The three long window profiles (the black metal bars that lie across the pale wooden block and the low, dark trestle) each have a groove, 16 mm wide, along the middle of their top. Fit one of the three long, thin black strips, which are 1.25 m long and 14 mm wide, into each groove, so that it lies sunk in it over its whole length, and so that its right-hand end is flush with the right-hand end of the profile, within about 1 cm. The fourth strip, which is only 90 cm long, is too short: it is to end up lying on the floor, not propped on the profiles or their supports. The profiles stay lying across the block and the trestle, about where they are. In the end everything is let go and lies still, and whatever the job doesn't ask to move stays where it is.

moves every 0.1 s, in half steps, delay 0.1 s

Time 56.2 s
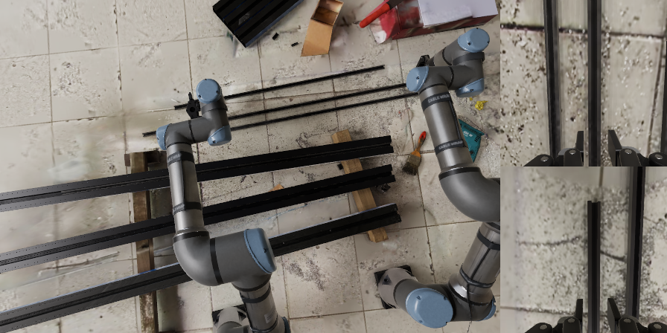C585 R669791365500600499518500402027 L469790328500600500481500598027

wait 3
R500506500 L501506502
R500510500 L501510502
R500514500 L503514500
R500518500 L502518499
R500520500 L502522499
R500522500 L502522499
R500520500 L502522499
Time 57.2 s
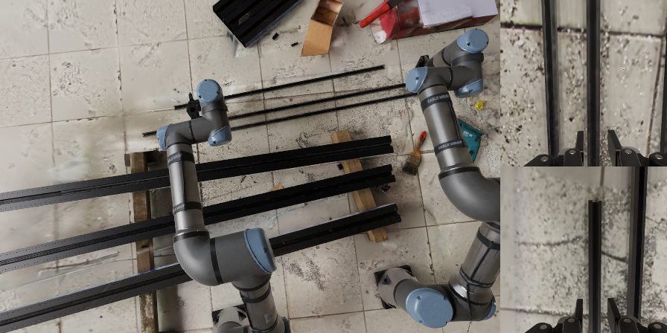C585 R669792366500600500518500402027 L469792328500600500481500598027

R500520500 L502520499
R502518499 L502520499
R502516499 L502518499
R502516499 L502516499
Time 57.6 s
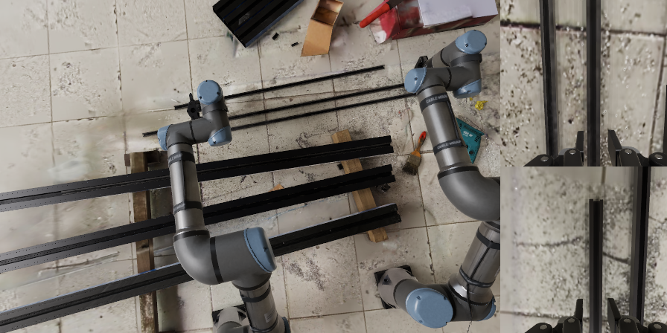C585 R669794366500600500518500402027 L469793328500600500481500598027

R502514499 L502516496
R502514499 L502516496
R502514499 L500514497
R502514499 L502514499
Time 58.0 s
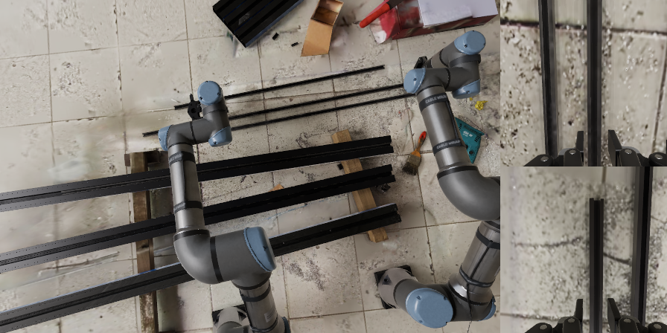C585 R669795366500600500518500402027 L469795328500600500481500598027

R502516499 L502512499
R502514499 L502510499
R502514499 L502510499
R502514499 L502510499
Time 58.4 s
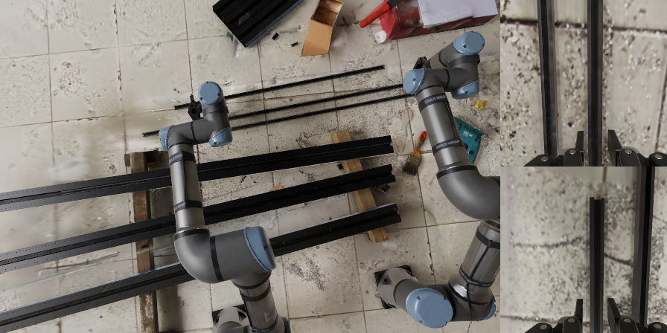C585 R669796366500600500518500402027 L469796328500600500481500598027

R502514499 L500510500
R502512499 L500508500
R502510499 L499506498
R502508499500498500473 L499504498498500501473
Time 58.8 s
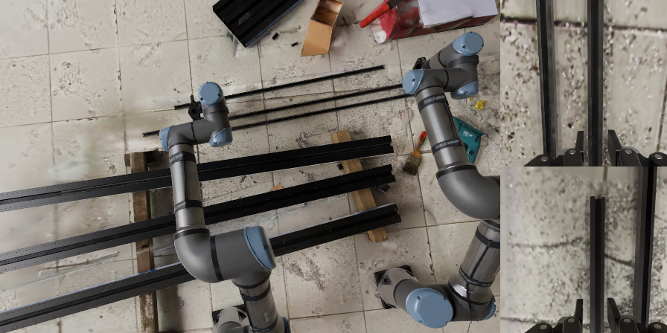C585 R669797366500600500518500402027 L469796328500600500481500598027

R500506497500498500473 L499504498498500501473
R500506497500498500473 L502502499498500501473
R502504499 L502502499
R502502499500500500487 L501498502500500500481
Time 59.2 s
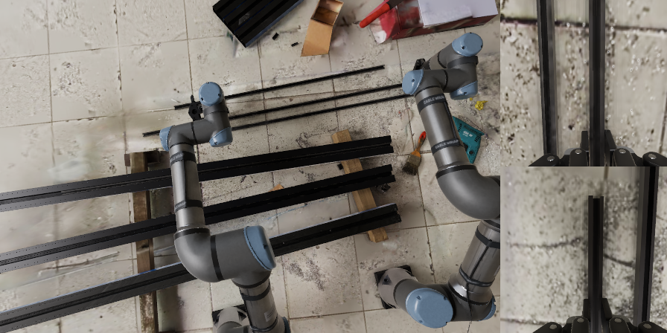C585 R669797366500600500519500402014 L469797328500600500481500598016

R502502499500500500487 L501498502500500500486
R502502499500500500487 L501498502502500499486
L501498502502500499486
hold
hold
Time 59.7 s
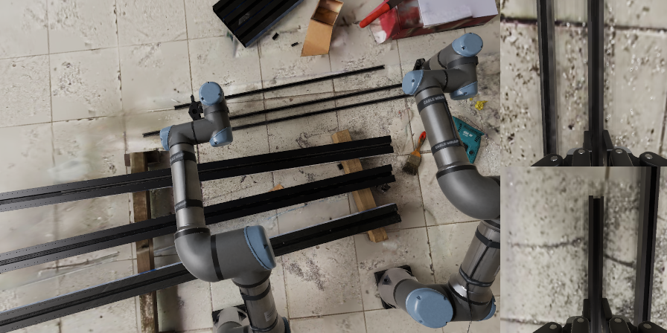C585 R669797366500600500519500402014 L469797328500600499481500598014

hold
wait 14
R499490496 L499488498
R498478494 L498478497
R497466492 L496466495
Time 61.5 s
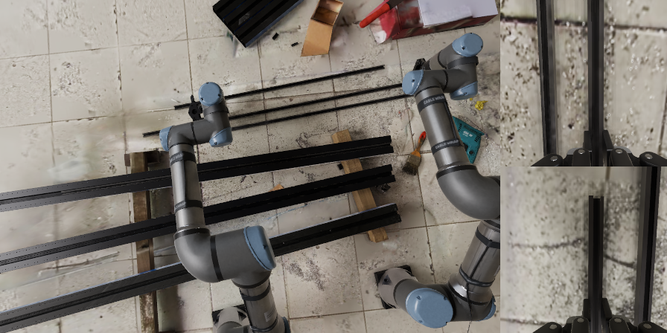C585 R670797366500600500519500402014 L470796328500600500481500598014

R497466492 L496468495
R494458492 L494464492
R493456491 L491462489
R490454487 L490460487
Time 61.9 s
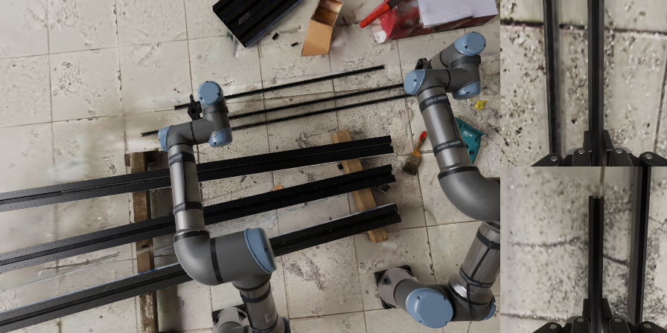C585 R669794365500600500519500402014 L469792327500600500481500598014

R491460489 L490466487
R489458486 L488466484
R486458483 L487466480
R485456481 L486466478
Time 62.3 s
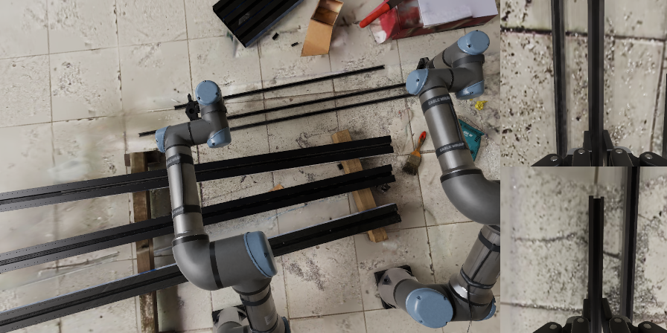C585 R669790363500600500519500402014 L468788325500600500481500598014

R484454480 L483464475
R485460481 L486468478
R484460480 L484468477
R483460478 L485468474
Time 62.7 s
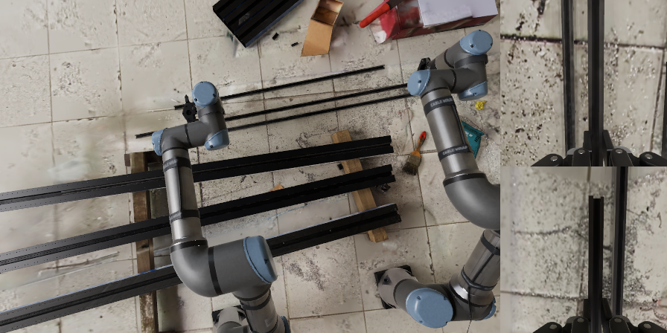C585 R667785361500600500519500402014 L467783323500600500481500598014

R483460475 L482468471
R482458474 L481466469
R483462475 L483472472
R483464475 L482472471
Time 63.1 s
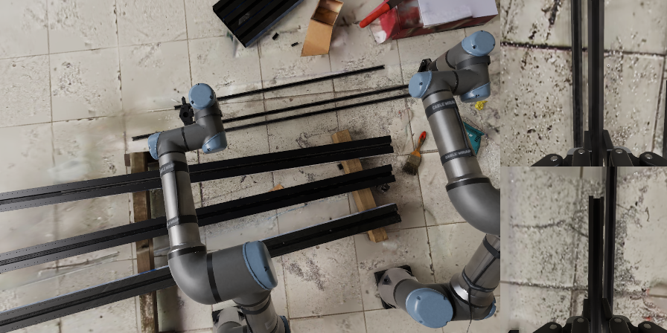C585 R665782358500600500519500402014 L465780320500600500481500598014

R482464474 L482474471
R481464472 L480472468
R479464470 L479472466
R482468474 L482476471
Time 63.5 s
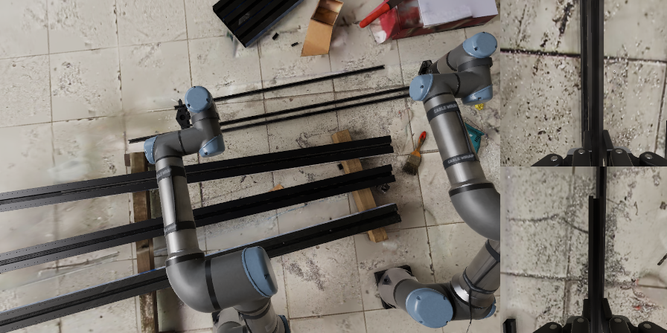C585 R664778355500600500519500402014 L464776317500600500481500598014

R481470472 L481478469
R481470472 L480478468
R478470469 L479478466
R477470467 L476478463
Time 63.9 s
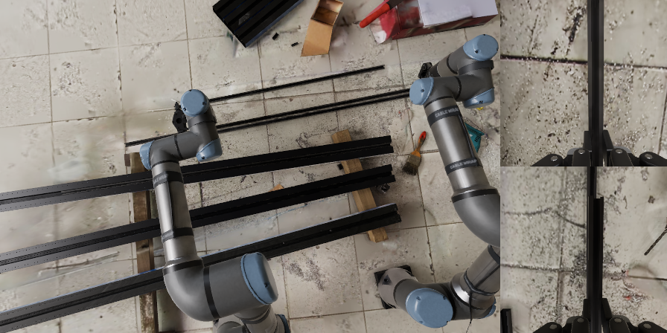C585 R661775351500600500519500402014 L461773312500600500481500598014

R480474475 L481482469
R479476473 L480484468498498501490
R479476470 L479484466
R477478467 L476486463
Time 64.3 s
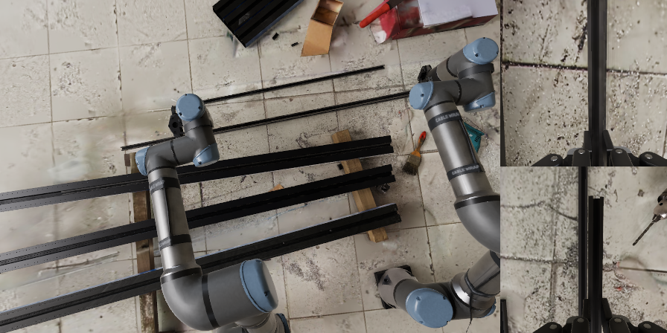C585 R659773347500600500519500402014 L459770309500600500481500598014

R476476466 L475484461
R474476464 L475486458
R479480470 L479488466
R478480469 L477488464
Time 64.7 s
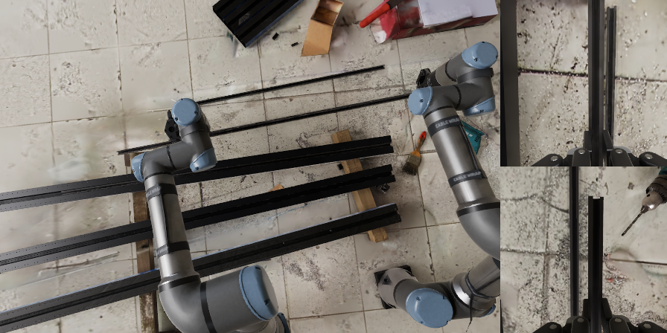C585 R656771343500600500519500402014 L457768304500600500481500598014

R478482469 L477490464
R476482466 L475490461
R474482464 L475488458
R473482463 L474488457
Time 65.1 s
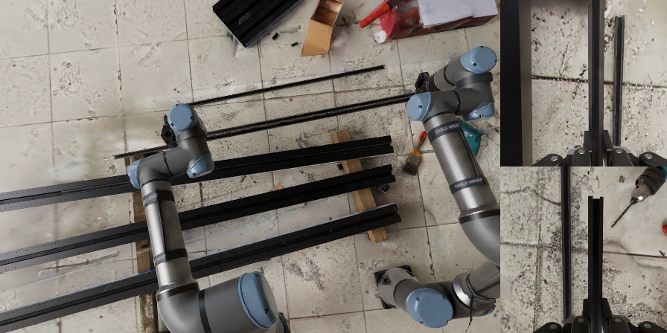C585 R654770340500600500519500402014 L455767301500600500481500598014

R475482461501500502490 L474488457
R475480461 L474488457
R478484469 L479492466
R478484469 L477494464
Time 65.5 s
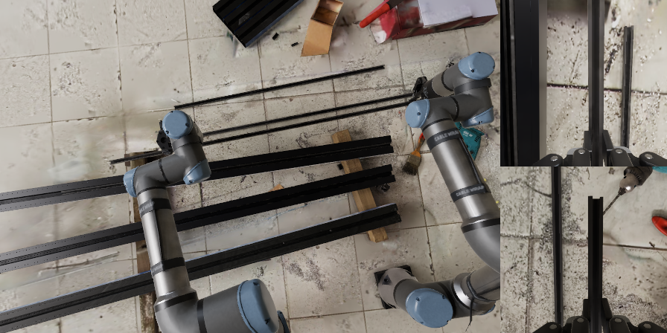C585 R651768334500600500519500402014 L451765295500600500481500598014

R478486469 L477494464
R476486466 L475494461
R474488464 L475494458
R473488463 L474494457
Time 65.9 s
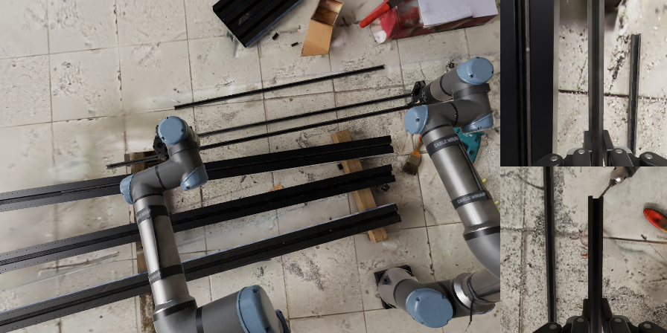C585 R649767331499600500519500402014 L449764291500600500481500598014

R475488461 L473496455
R474488460 L473496455
R474488460500498500490 L473496455
R474490460 L473498455500500503490
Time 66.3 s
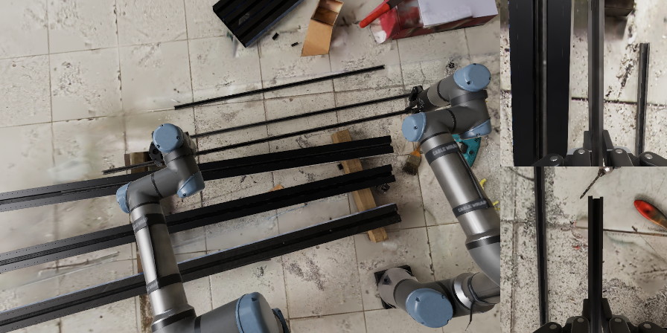C585 R646767326499600500519500402014 L447763286500600500481500598014

R474492460 L473498455
R472492461 L473500455
R472492461 L473500455
R472494461 L473500455
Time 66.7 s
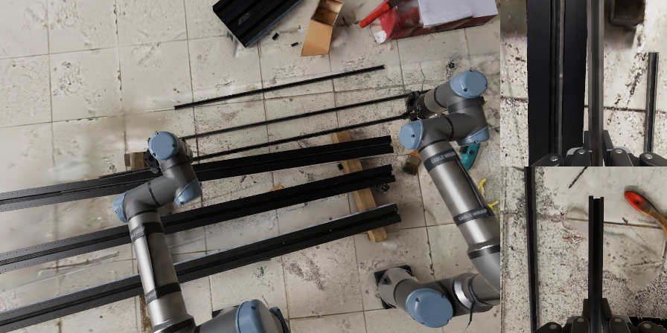C585 R643766321499600499520499402014 L443762281499600500481500598014

R474494460 L473500455
R475494461 L474500457
R475494461 L474500457
R475494461 L474500457
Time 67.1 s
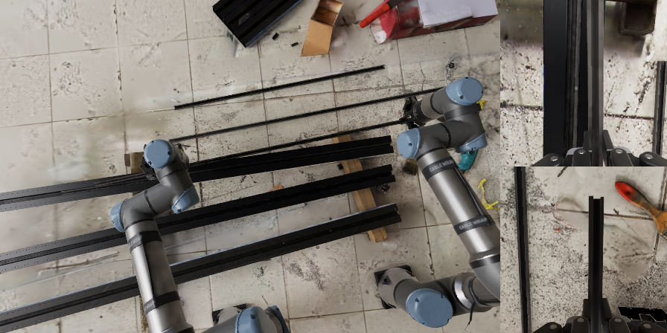C585 R640766317499600499520499402014 L441762276499600500481500598014

R475494461 L474500457
R475494461 L473500455
R474494460 L473500455
R474494460 L473500455
